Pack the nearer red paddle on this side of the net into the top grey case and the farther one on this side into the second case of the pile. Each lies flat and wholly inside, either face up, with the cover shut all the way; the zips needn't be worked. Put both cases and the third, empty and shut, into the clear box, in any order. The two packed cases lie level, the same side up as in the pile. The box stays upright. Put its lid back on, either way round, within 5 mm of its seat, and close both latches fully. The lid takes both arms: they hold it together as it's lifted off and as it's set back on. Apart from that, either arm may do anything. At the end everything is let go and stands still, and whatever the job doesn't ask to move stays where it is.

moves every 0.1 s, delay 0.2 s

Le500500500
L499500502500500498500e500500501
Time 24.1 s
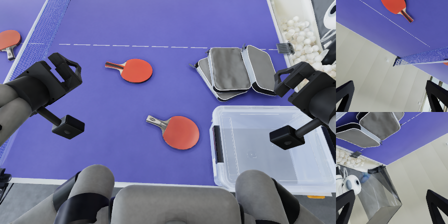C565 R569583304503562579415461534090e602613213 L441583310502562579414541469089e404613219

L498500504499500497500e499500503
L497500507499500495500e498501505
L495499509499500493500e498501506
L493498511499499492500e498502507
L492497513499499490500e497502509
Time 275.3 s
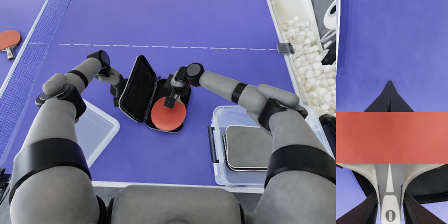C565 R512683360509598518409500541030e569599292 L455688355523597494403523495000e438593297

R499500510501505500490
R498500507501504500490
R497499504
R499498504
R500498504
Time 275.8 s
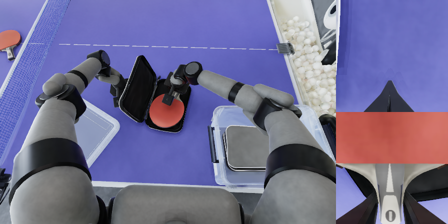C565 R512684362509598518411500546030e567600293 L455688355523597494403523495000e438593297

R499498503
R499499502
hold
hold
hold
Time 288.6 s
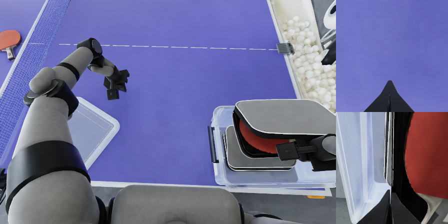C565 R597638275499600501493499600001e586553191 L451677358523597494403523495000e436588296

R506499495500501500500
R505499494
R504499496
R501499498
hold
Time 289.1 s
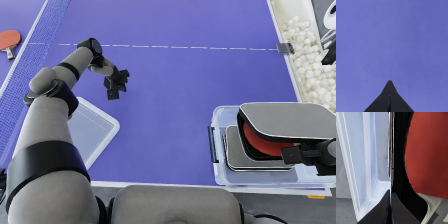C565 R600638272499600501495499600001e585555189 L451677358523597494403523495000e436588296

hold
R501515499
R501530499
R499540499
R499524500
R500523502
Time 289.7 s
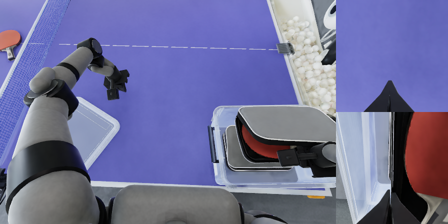C565 R600646271499600500495500600001e587555191 L451677358523597494403523495000e436588296

R500530502
R499540499
R499525499
R500524501
R501530502
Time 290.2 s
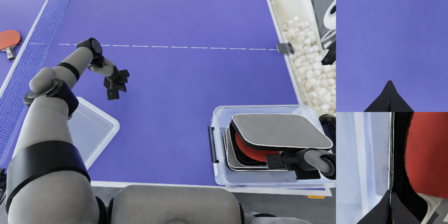C565 R600660271499600500495500600001e592554201 L451677358523597494403523495000e436588296

R499527498
R496520498
R499517502
R499517500
R498516497
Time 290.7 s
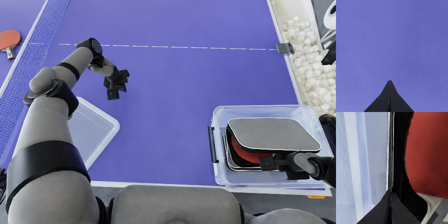C565 R600670272499600501494499600001e597554212 L451677358523597494403523495000e436588296

R499509498499501500514
R500504500500501500514
R499501499500501500511
hold
R500502499
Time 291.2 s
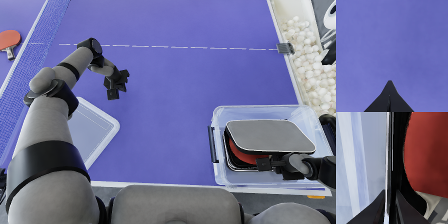C565 R600675272499600500495500600014e599555217 L451677358523597494403523495000e436588296

R500502498
R499501499
R500485500
R499471499
R500472499
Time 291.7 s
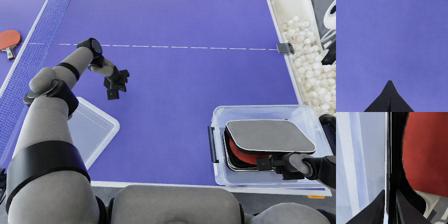C565 R600674272500600500496500600014e598554216 L451677358523597494403523495000e436588296

R501471501
R500467498e487493474 Le504496501
R500462500e485493472 Le504496501
R497467495
R492469493 L502499503
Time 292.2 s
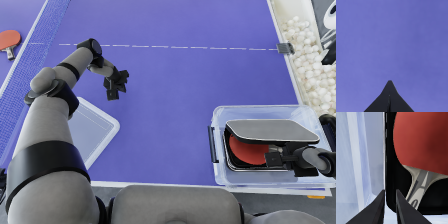C565 R601656275501600503495497600014e592553202 L450678356523597492403523494000e436587296

R492468504500498500500 L501499502
R481478506500496500500 L501499502
R472485508499495500500
R473489510499495501500
R474495510499495500500 L489497490500497500500
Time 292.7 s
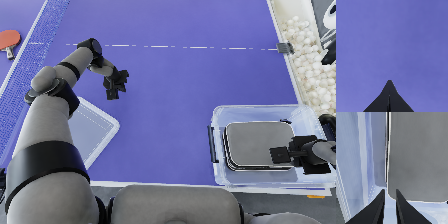C565 R593644275500600501492499600014e588552195 L451677357523597493403523494000e435586295

R469499511499494500500 L478491481500494501500
R462499513499492500500 L465487476500492504500
R476501508499495500500 L471488486501494503500
R475501507499495500500e509505513 L476489485500494502500
R471501510499495500500e511505519 L477489480499494502500
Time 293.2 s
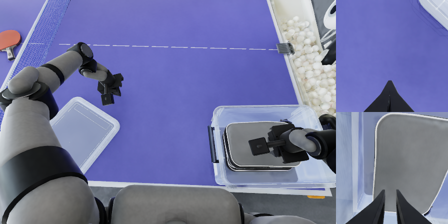C565 R580642282500600502483498599014e591552200 L442674350522597495403521487000e427580289

R464498515499492499500 L473487476499493502500
R476498512500494499500 L474489485500494502500
R473500508499494500500 L476490484500494502500
R471500510499495500500 L477490479499494502500
R461500514500493501500 L472488475499493503500
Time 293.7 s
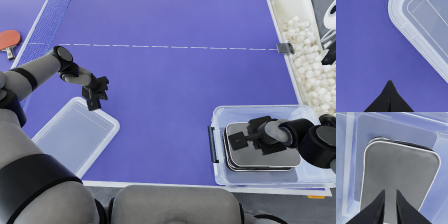C565 R568643287500600500477500597014e596553210 L433670343521598497405520478000e419573281

R472501509500495501500 L475490484500494503500
R474501508500495500500 L478490483500494502500
R470501511500495500500 L478490479499494502500
R460500513500492501500e493491547 L473488475499493502500
R472501507499494501500e490490534 L477491483500494502500
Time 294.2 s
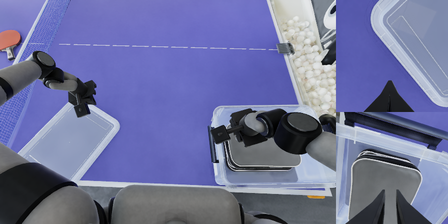C565 R555643293500600501470499595014e598551224 L423665334519598498406517469000e414567272

R477498513501494498500 L480492482500494502500
R473498517501495499500 L480493478499494502500
R463501514500493500500 L475491474499493502500
R476503507499495500500 L478493482499494502500
R475504507499495500500e486497529 L482496481499494502514
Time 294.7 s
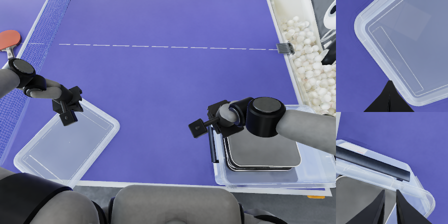C565 R539642299499600501460499592014e595549243 L412661324516599499410515460000e410562263

R471505509499495500500e482498534 L482497477499494502505
R463503511500493500500 L476497471499492502500
R475502506500495501500 L481497481499494502500
R477506505499496501500 L486500481499495501509
R472508506498495501500 L485502477499494501509
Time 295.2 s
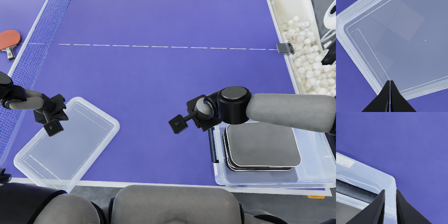C565 R524643304499600500451499587014e588550261 L400659313513599500415511448000e407558253

R461508506498493501500 L480503469499492502506
R476506501499496501500e483503521 L485501479500494502500
R477508500498496501506e483504519 L489503482500495501507
R472509503498495501506 L487506478500494501507
R461510503498493502500 L484509469499493501505
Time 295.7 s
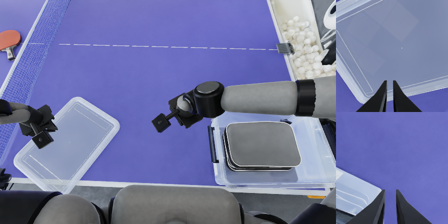C565 R513647307498600498447500584016e581553273 L393660304510600501420508441009e406557245

R475508498498495501500 L487506477499495501500
R478510498498496501504 L490506480499495501508
R473512500498495502500 L489509476499495501507
R463514499497494502500 L486512468499493501500
R475509498498495501500 L488509475499495501500
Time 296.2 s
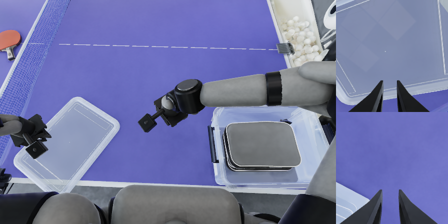C565 R500650308495600495440501580021e574558282 L387663295508600502425507434018e406556241

R475509498498495502505 L490508478499495501508
R472512499498494502505 L488509476499494502508
R464515497497493502500 L486512468498493502505
R474510494497494501500 L490508475499495501500
R475509496498494501500 L490508478499496501507
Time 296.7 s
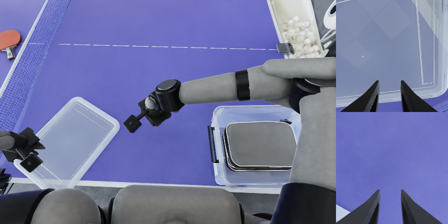C565 R485656310492599492434500575026e564565290 L380667284505600501432504427026e405556236

R471512499498494501500 L487509475500495501507
R464514497497493502500 L484512466498493501505
R474509494497494502500 L486508473498494502500
R476509496498495502508 L487507478499495502508
R471511499498494501508 L487509475500494501507
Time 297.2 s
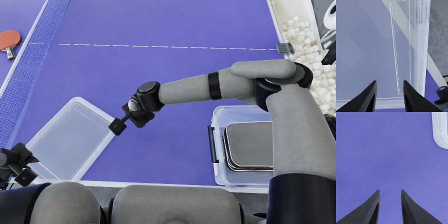C565 R471662309490599488428501569026e553573295 L374672272503600501439503421033e405557234

R464514497497493502505 L483511467499492502505
R473508494497494502500 L488508473498494501500
R476509495497495501500 L495503489
R472511499498494501500 L500500498
R466513497498493502500
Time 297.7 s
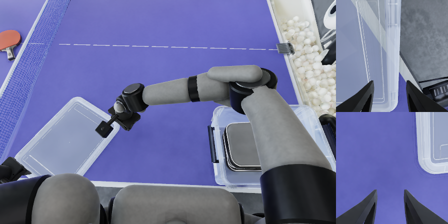C565 R457667309488598484422501563033e542581298 L367675262501600500446500416040e405558233

R474508493497494502500
R480506495498496501507
R483507499499496501507
R483507499499496501505
R485505496498496501500
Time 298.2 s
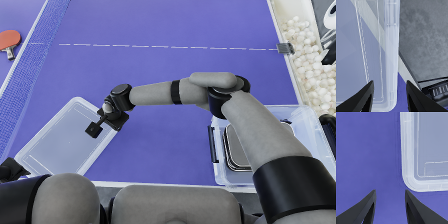C565 R446671310486597481418500558037e533586298 L367675262501600500447500416040e405558233

R488503497498497500500
R491503498
R492503498
R493503497499497500500
R494503498499497500500
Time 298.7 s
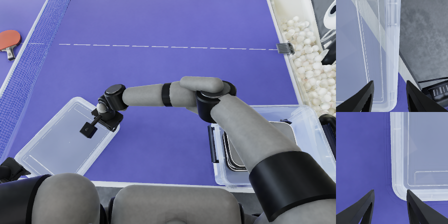C565 R439674310486597479417500555040e527590297 L367675262501600500447501415040e405558233

R494502499
R495501499
R497501498
hold
hold
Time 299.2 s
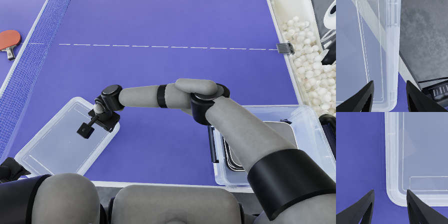C565 R437675310486597478416499554040e525591296 L367675262501600500447501415040e405558233

hold
hold
hold
hold
hold
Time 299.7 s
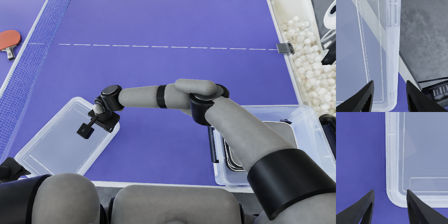C565 R437675309486597478415500553040e524592296 L367675262501600500447501415040e405558234

R500513501 L499513501
R500523501 L497524501
R501527500 L496528500
R499519500 L498520499
R497514500 L497515499
R497512499 L497513500
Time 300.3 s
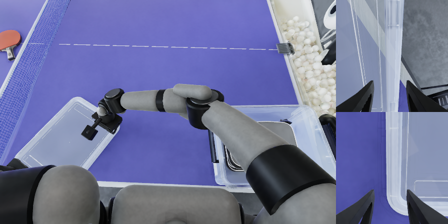C565 R438683310487597477415501553040e522596295 L367684262502600500447501415040e403563240

R498512499 L497513500
R498508500 L498509501
R498507500 L497507502
R498507500 L497507503
R499508500 L497508503
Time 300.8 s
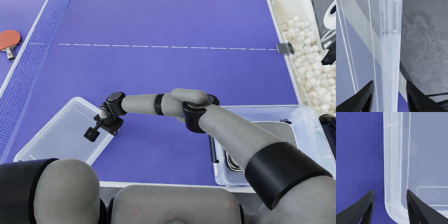C565 R437688310487596477415501553040e521599294 L367688261502600499447501415040e403567245

R499508500 L497508502
R499507500e502509499 L497507502
R499504500501499502461e503507500 L497504502500501502461
R500503498500500501461 L498502502500501502461
R503503500500500500475 L498502499499501501473
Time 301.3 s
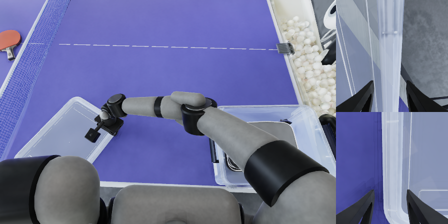C565 R436690311486597478415500553033e520601293 L367691262502600500447501415034e402569246

R502503499500500500482 L498502500499501501480
R502503499500500500483 L499502500499501501482
R502502499500500500484 L500503500499501501483
R503503499500500499484 L500503500499501501484
R503503500 L499502500
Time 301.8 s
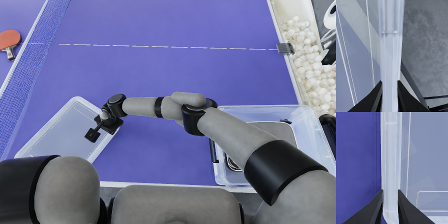C565 R436690311485597478415499553017e521601293 L366691262502600500447501415017e402568246

R502502500 L498502499
R501502499 L499502500
R501501498 L499502500
R501501498 L499502500
R501502499 L498502499
R502502499 L499502500
R501501498 L499502500
R501502499 L499502500
R502502500 L499502499
R501501499 L498502499
R501501498 L498502499
R501501499 L498502500
R501502499 L499502500
R501494499 L499495500
R501486498 L499487500
R501476499 L499476498
R498467500 L497468500
R502465501500500500490 L498465504
R508467502500501500490 L503467506501501501490
R520470504499503500490 L513471513501503501490
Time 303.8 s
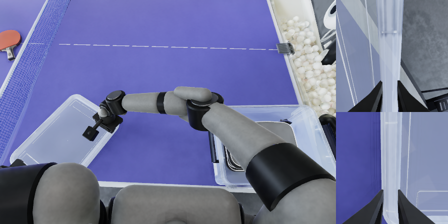C565 R438682310486597478415500553017e524597295 L367683262502600499446500416017e403563240

R528472505499504500490 L519473517501504501490
R534476507500505501490 L523477521502505501490
R532479508501505501490 L522479522502505501490
R526483507500504501490 L518483519502504501490
R526483507500504501490 L518483519502504501490
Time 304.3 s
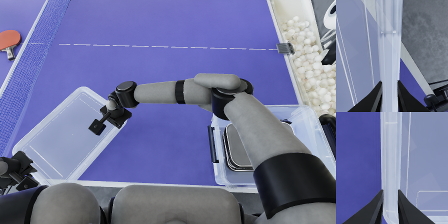C565 R452670312485597479419500558017e539587298 L379671268502600498440500420018e406555227

R529482507501505501490 L521482519501504501490
R526483507501504501490 L519483519501504501490
R526483508501504500490 L519483519501503501490
R529482506501505500490 L523483518501504501490
R527483505501504501490e529489493 L521484518502504501490
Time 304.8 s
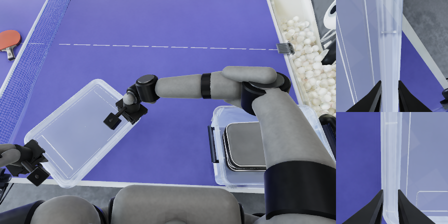C565 R465664313484596479423500563018e553581297 L389665275502600498435500424019e408553222

R527482505501504501490e529489491 L521484518502504501490
R530482505501505501490 L523483517501504501490
R530482505500505500490 L524483518501504501490
R529482505501505500490 L523483518502504501490
R531482505501505501490 L524483518502504501490
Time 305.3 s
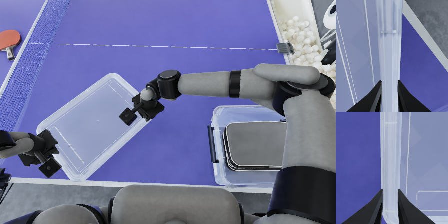C565 R480658314482596481428500569018e566574292 L402658281502600498430500429018e409553219

R531482504501504501490 L525484518501504501490
R531482503501504501490 L525484518501505501490
R532482502501505500490 L526484517501505501490
R532483501501505501490 L526484516501505502490
R532483501501505501490 L526484517501504502490
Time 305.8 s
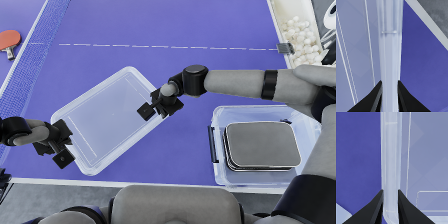C565 R498650314481596482434501575017e580566282 L417651288502600498424501435018e409552219

R533483501501505500490 L527484517501505502490
R532482501501505500490 L527484517502505501490
R533483499501505500490 L528485515501505501490
R534485497501505500490 L530486514501505501490
R534486497501505500490 L529488513501505501490
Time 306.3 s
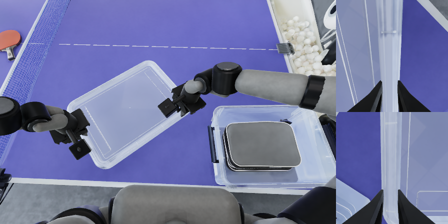C565 R515644313479597485441500581017e590559269 L431644294502600499418501442018e408552223

R534487495500505500490 L530489512501505501490
R534488494500505500490 L530490511501505501490
R533490493500505500490 L530491510501505501490
R533491492501505500490 L530492509501505501490
R534492490501505500490 L531493508501505501490
